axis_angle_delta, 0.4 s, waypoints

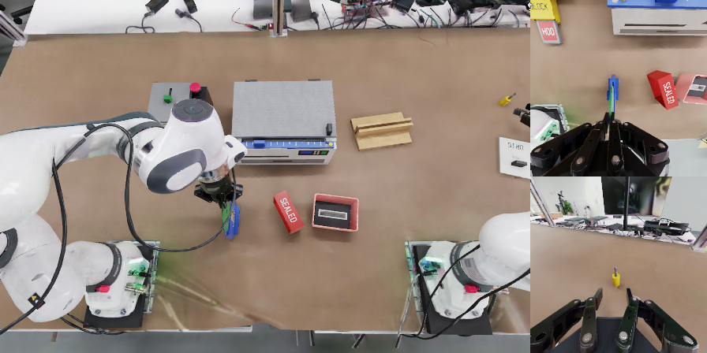R 538 -904 51, 77 32 -55, 38 -93 -1, 49. L 158 169 198, -25 1 -97, -2 -100 0, 4. Camera -14 35 938, 32 2 -95, 0 -100 -2

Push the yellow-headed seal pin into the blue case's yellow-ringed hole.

right position: 0.1 -0.1 0.0; rotation: -0.20 -0.36 -0.91 0.4; gripper: 5.0
left position: 0.0 -0.1 -2.4; rotation: -0.77 -0.61 -0.20 0.3; gripper: 0.0
